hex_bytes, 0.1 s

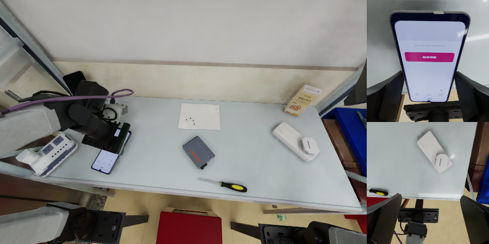R 378 241 196, 4 89 46, 100 -1 -7, 87. L -268 489 198, 3 98 19, 95 2 -30, 75. Camera 541, -3 85 52, 100 3 0

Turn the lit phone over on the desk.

8008008008008008000008678607D67C580D9ED9B3
